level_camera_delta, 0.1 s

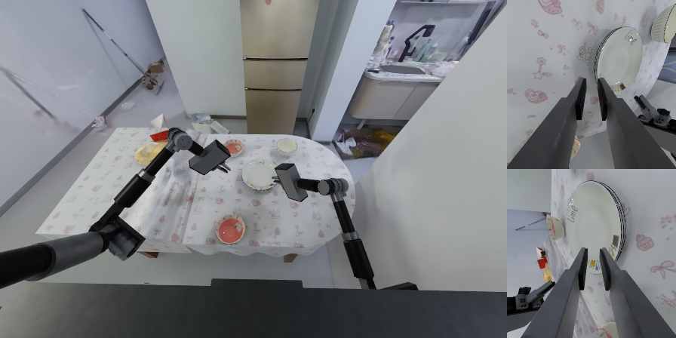R 94 667 474, -45 67 59, 43 74 -52, 13. L -132 636 508, 48 86 16, 81 -51 29, 12. Base. Camera 775, -1 78 63, 100 1 0

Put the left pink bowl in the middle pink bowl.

R500500500500500500499 L500500500500500500499 B508506500
